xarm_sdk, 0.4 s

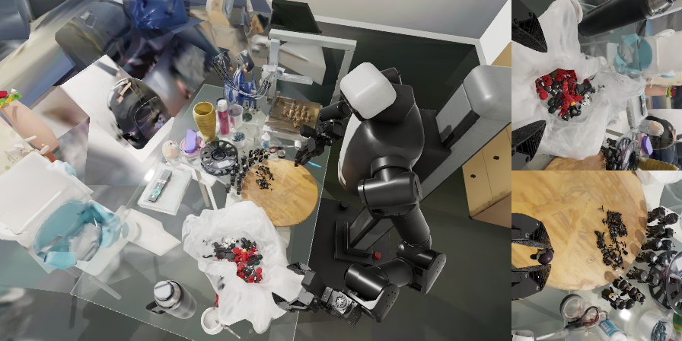R 242 -152 96, 50 10 -86, 22 -98 1, 22. L 263 446 222, 75 -31 -59, -38 -92 0, 92. Camera 302 651 1172, 10 -55 -83, -98 -19 0
right.set_servo_cartesian([242.3, -152.2, 96.3, 179.4, -30.4, 12.7])
right.set_gripper_position(204)
left.set_servo_cartesian([263.4, 445.7, 222.1, 179.9, -53.8, -22.3])
left.set_gripper_position(850)

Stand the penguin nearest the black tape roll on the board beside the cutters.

right.set_servo_cartesian([209.2, -131.9, 81.4, 180.4, -29.8, 13.3])
right.set_gripper_position(103)
